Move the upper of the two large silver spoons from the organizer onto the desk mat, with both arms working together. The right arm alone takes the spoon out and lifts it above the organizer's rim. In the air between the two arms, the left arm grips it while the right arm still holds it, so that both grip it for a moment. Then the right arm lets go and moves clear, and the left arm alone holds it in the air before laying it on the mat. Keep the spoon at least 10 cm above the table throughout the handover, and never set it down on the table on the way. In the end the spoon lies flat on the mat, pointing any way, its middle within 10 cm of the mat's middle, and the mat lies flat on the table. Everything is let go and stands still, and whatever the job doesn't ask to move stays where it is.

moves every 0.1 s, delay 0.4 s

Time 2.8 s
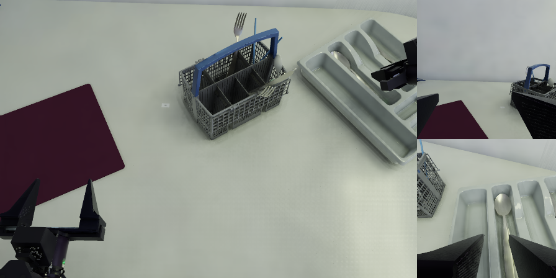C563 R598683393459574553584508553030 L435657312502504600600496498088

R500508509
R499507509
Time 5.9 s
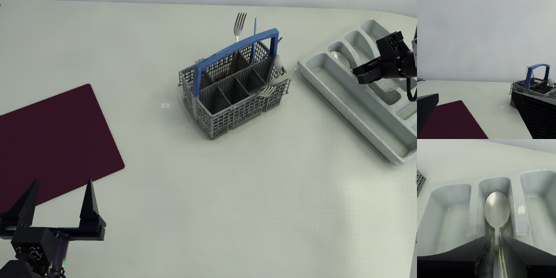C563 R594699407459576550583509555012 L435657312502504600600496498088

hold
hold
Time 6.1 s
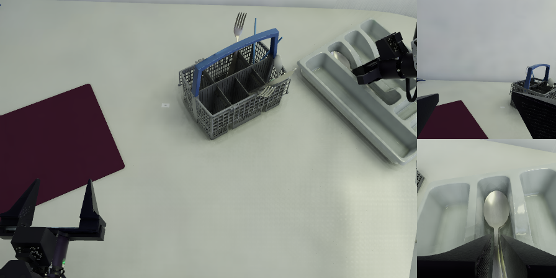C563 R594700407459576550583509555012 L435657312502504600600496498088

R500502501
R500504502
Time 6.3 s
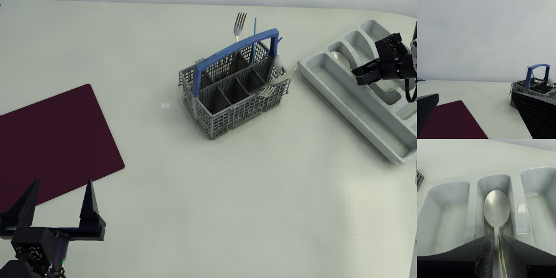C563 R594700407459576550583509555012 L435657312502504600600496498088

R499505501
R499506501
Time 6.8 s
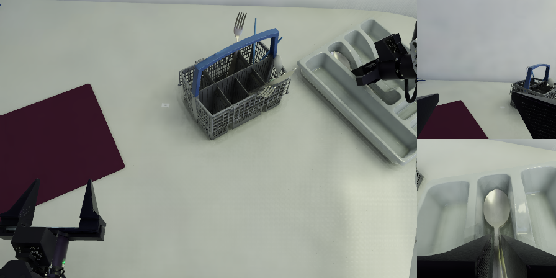C563 R594701407459576550583509555012 L435657312502504600600496498088

R500501500500499500488
R500502500500500500495
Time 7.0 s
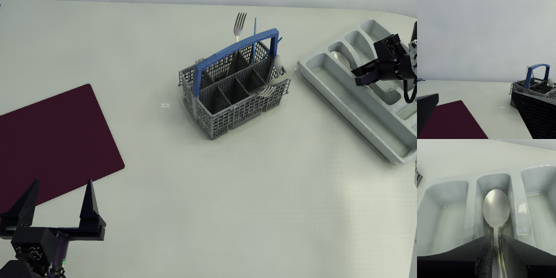C563 R593702407459576550583509555012 L435657312502504600600496498088

R500502499500500500495
R500501500500500500495
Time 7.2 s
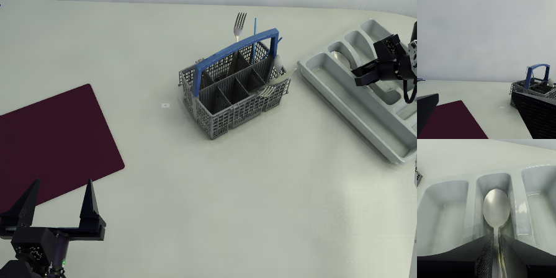C563 R593702407459576550583509555006 L435657312502504600600496498088

hold
hold
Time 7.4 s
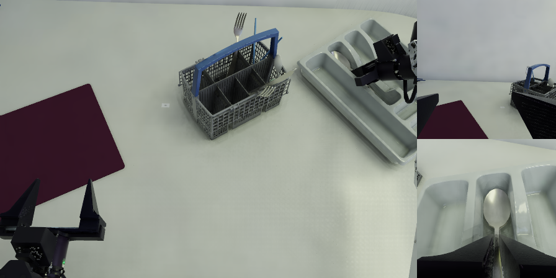C563 R594702407459576550583509555006 L435657312502504600600496498088

R500502499
hold
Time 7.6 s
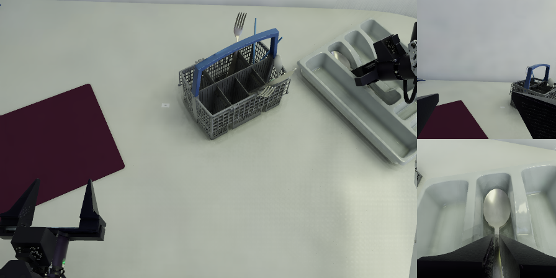C563 R593702407459576551583508555006 L435657312502504600600496498088

hold
R500501500500500500514
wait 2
R500500499499500500492
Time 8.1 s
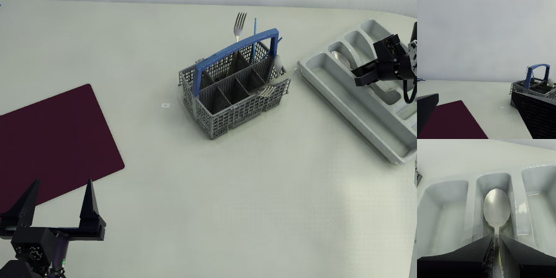C563 R594702407459576551583508555006 L435657312502504600600496498088

R500500499499499500491
R500500500500500500495
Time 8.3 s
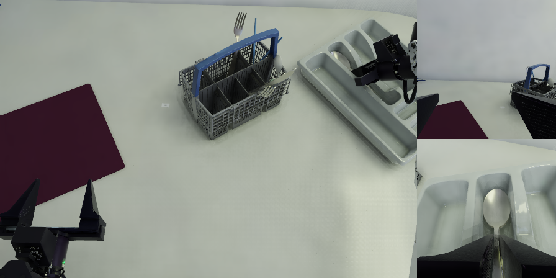C563 R594702408459576551583508555017 L435657312502504600600496498088

R501497502
R500497501
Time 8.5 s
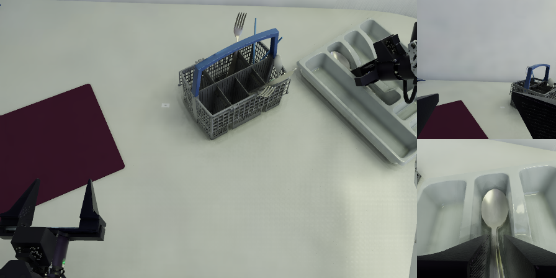C563 R594702407459576550583509555015 L435657312502504600600496498088

R500497501
R500498501
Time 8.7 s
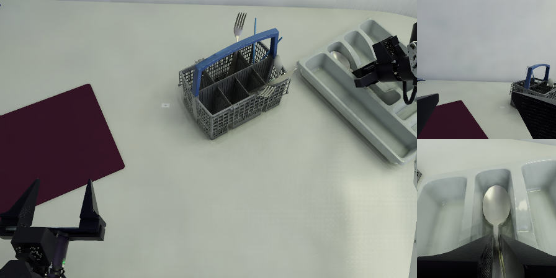C563 R594703407459577550583509555009 L435657312502504600600496498088

R500500501
hold
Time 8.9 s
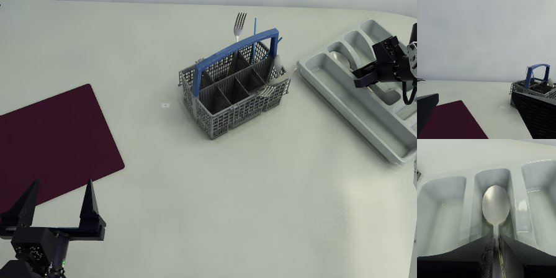C563 R594703407459576550583509555009 L435657312502504600600496498088

hold
R500500500500500500491
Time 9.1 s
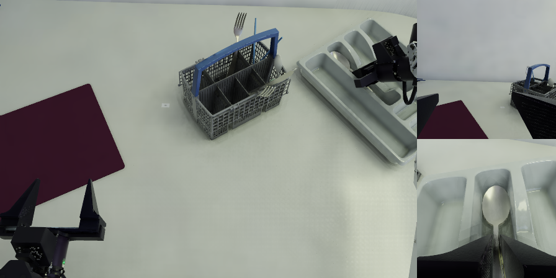C563 R594703407459576550583509555009 L435657312502504600600496498088

R500500500500500500491
R500500500500500500494
R500500500500500500494
R500500500500500500494
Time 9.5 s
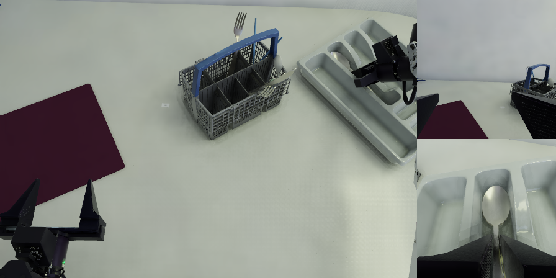C563 R594703407459576550583509555007 L435657312502504600600496498088

hold
hold
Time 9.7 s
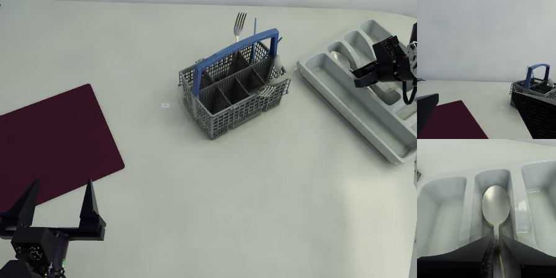C563 R594703407459576550583509555007 L435657312502504600600496498088

hold
hold
R500500500500500500514
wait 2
R500500499499500500491
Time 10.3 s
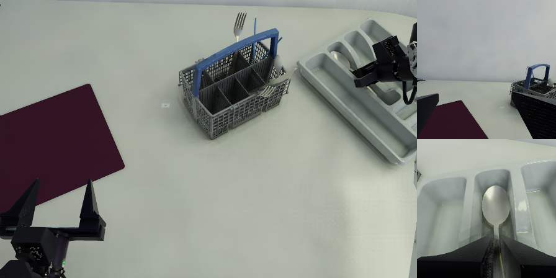C563 R594703407459576550583509555007 L435657312502504600600496498088

R500500499499500500490
R500500501500500500494
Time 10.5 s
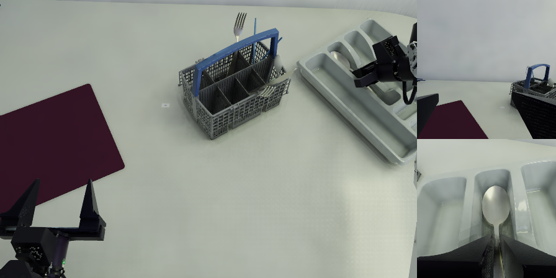C563 R594703408459576550583508555018 L435657312502504600600496498088

hold
hold
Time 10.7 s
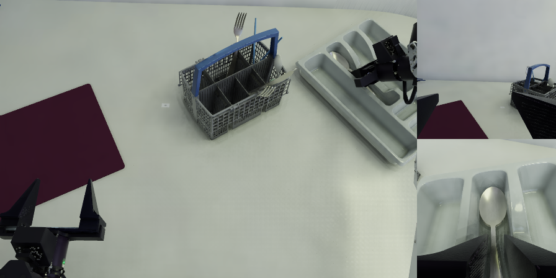C563 R594703407459577550583509555012 L435657312502504600600496498088

hold
R500499500
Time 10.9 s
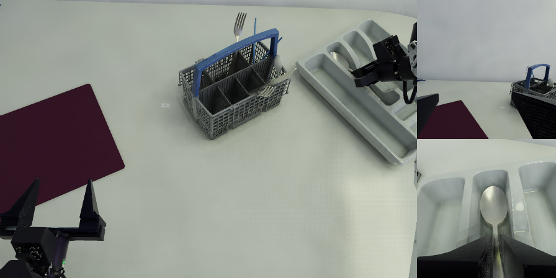C563 R594703407459576550583509555009 L435657312502504600600496498088

R500497500
R500498500
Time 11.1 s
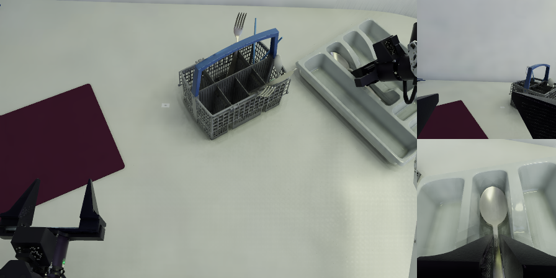C563 R594703407459576550583509555008 L435657312502504600600496498088

R500498500
R500499500500500500492
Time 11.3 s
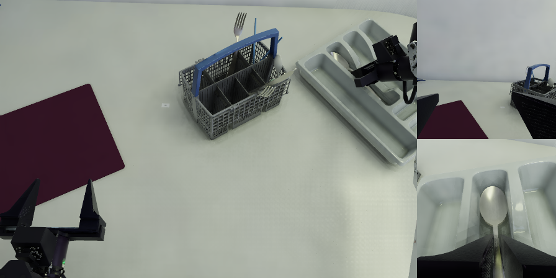C563 R594703407459576550583509555008 L435657312502504600600496498088

R500499500500500500492
R500499500500500500494
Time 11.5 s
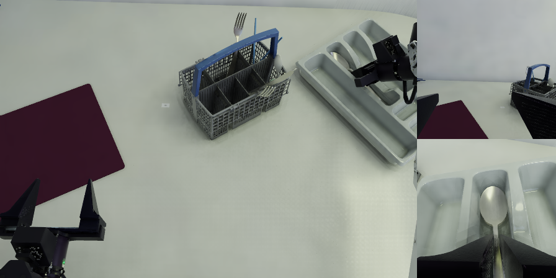C563 R594703407459576550583509555008 L435657312502504600600496498088

R500499500500500500494
R500499500500500500494
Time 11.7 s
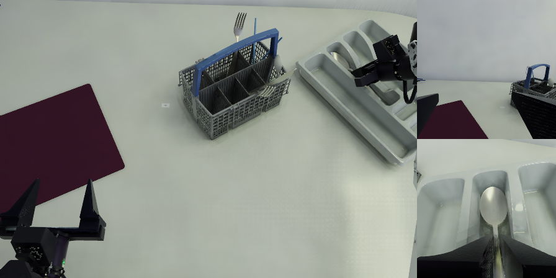C563 R594703407459576550583509555007 L435657312502504600600496498088

hold
hold
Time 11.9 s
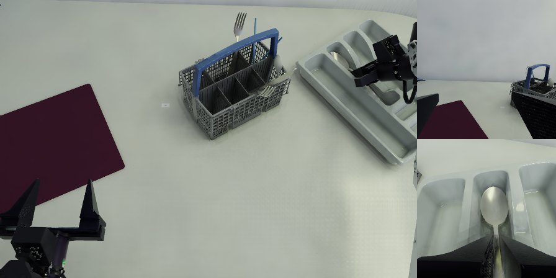C563 R594703407459576550583509555007 L435657312502504600600496498088

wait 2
R500497500
R500495500
R500491500
R500488501
R500490501
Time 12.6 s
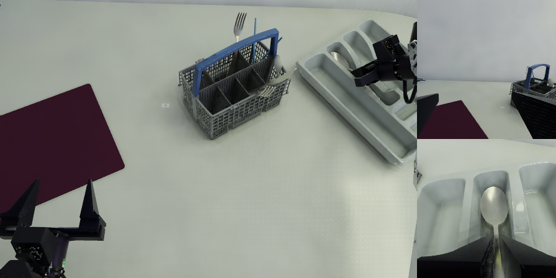C563 R593702407459577549583509555007 L435657312502504600600496498088

R501493502
hold
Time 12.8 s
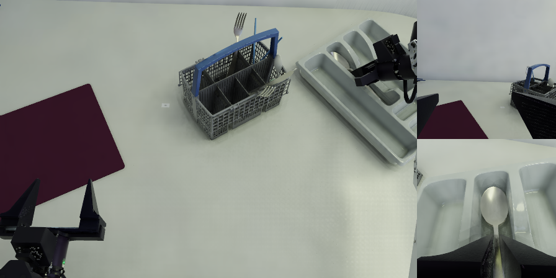C563 R593702407459577549583510555007 L435657312502504600600496498088

hold
hold
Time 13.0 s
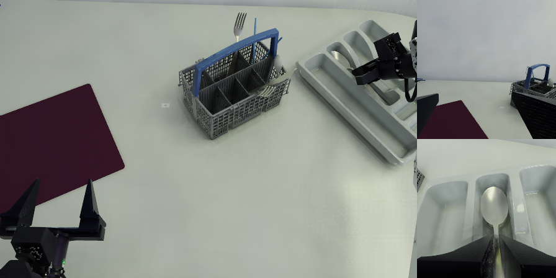C563 R593699407459577549583509555007 L435657312502504600600496498088

hold
R500492500502500497494
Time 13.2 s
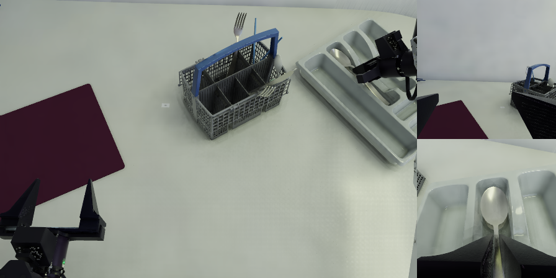C563 R593699407459577550583509555007 L435657312502504600600496498088

R501484500504500495494
R500471500506499492494
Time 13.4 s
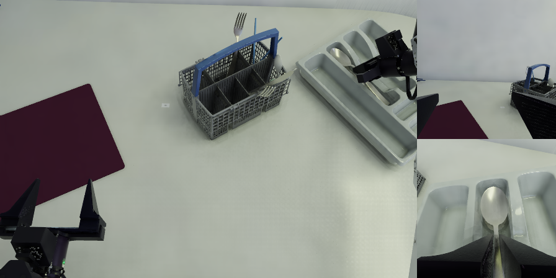C563 R594699407459577550583509555007 L435657312502504600600496498088

R501462499507499491494
R499459491505500494494
R499461482502500498494
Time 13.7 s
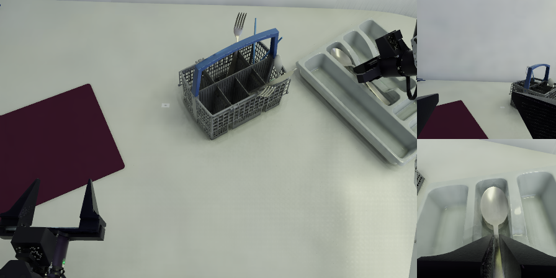C563 R594698407461577551584506554007 L435657312502504600600496498088

R499476485
R497482481499502500494
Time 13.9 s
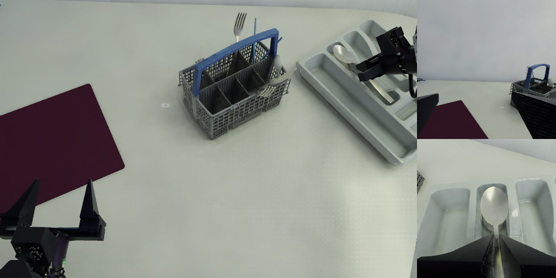C563 R594691407466577554584499555007 L435657312502504600600496498088

R495483474498504500494
R490482467496509500494
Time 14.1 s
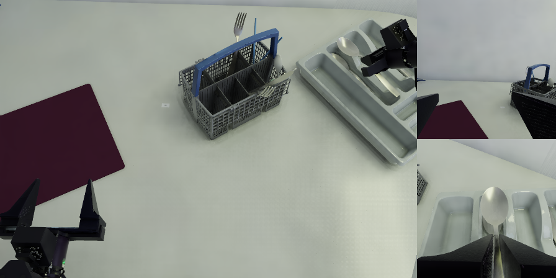C563 R594684404467577555584496555007 L435657312502504600600496498088

R488477468496512500494
R481479467495512501494
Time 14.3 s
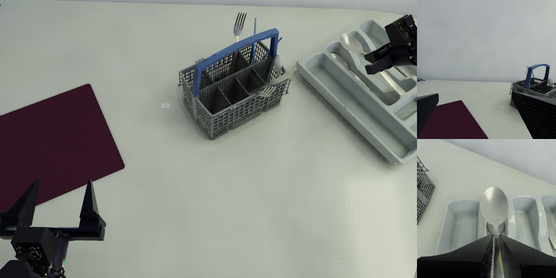C563 R593680400468577555584497554007 L435657312502504600600496498088

R480483467495512501494
R479486467495511500494
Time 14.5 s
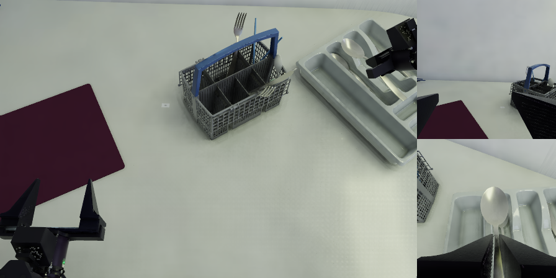C563 R593678396471579555587498549007 L435657312502504600600496498088

R478487468495510500494
R477488468496510501494
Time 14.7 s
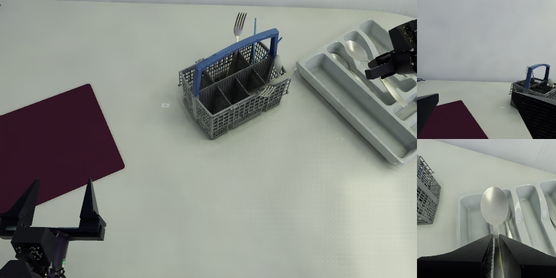C563 R590674390475580554592501540007 L435657312502504600600496498088

R476489468496510501494
R475491468496509500494
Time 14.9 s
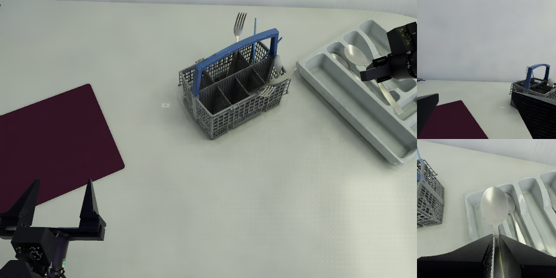C563 R587672384480582553595502532007 L435657312502504600600496498088

R474491469496508500494
R473493470496508501494
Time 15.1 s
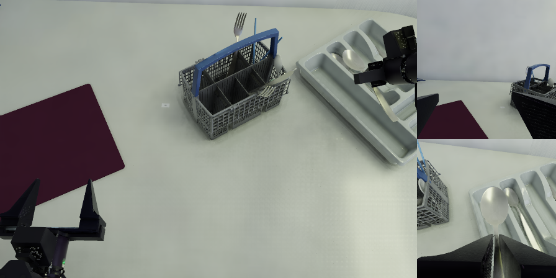C563 R583670378484584552597504524007 L435657312502504600600496498088

R473493471496508501494
R472494471496508500494 L506499500497502498500
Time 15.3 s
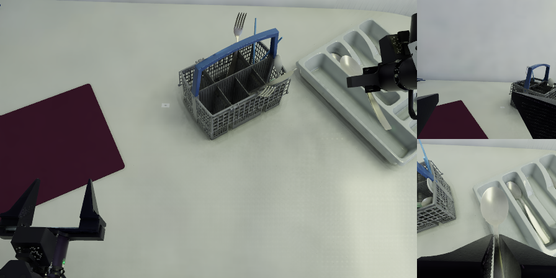C563 R579668372487585551599505516007 L435657312502504600600496498088

R472494471496508500494 L511499500494504496500
R471495472496507500494 L521498499489507494492
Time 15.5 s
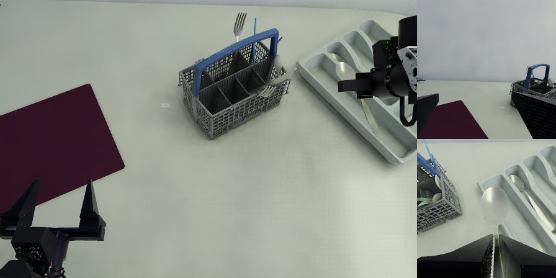C563 R573666366490587548599507508007 L435657312502504600600496498088

R471495473496507500494 L527498498485509493492
R470496474496507501494 L533496497483511495491
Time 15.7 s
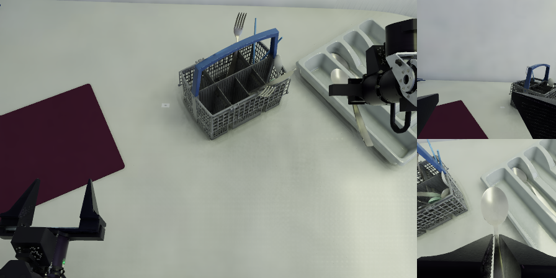C563 R569666362493588547600507503007 L436656312503504600600496498088

R470496474496507501494 L534496497483511496495
R470497475497506500494 L537496495483511498493
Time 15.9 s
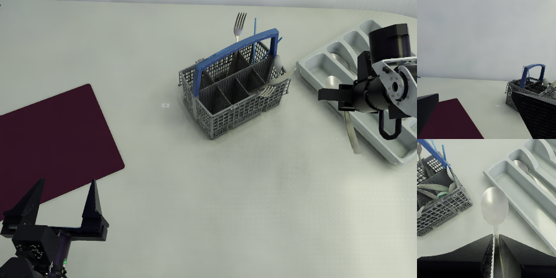C563 R564665356495590544600507496007 L438656312506510599599491495085

R469497476497506500494 L538496493482511500495
R468497476496507500494 L541495491483512502493
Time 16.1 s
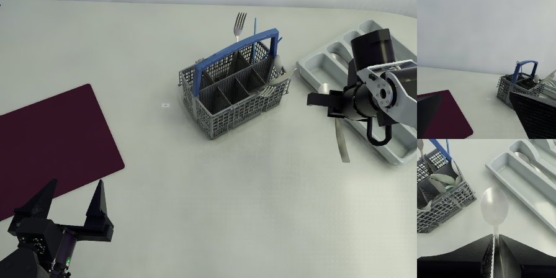C563 R558664351497591542599508490007 L444656311513520597598485490079

R468498477496507500494 L541494490484511504500
R467497480497506500494 L541495488485511506494
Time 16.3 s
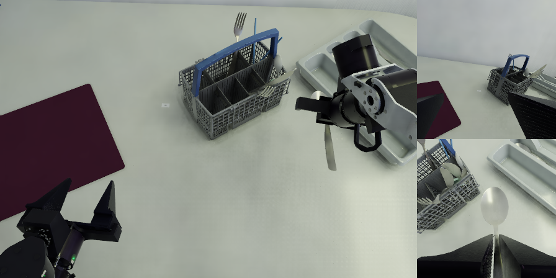C563 R553663347499592540598508484007 L450655310519530593597481486075

R467499480497506500494 L541495487487510507500
R466499481496506500494 L540494485489510508493
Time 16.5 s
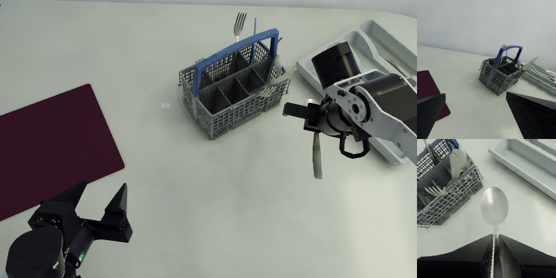C563 R548663341502593537597507477007 L457654309525540588596479482071

R466499482496506500494 L540494483491510509495
R466500483497507500494 L538494482493509510493
